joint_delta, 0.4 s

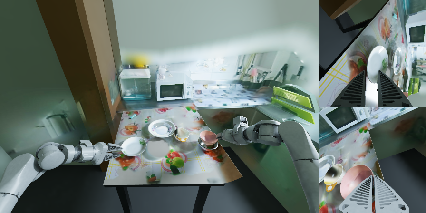R joints -39 -27 13 -100 68 -72 -27, 644 -329 97, 67 16 -73, -13 -94 -32, 2. L joints 56 38 -12 -91 -131 48 44, 558 270 70, 59 -49 -64, 49 -41 77, 32. Base. Camera 48 25 674, 86 1 -51, 1 -100 -1

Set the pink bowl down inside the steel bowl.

R478448448524530577516498 L500500500500500500500499 B500500500
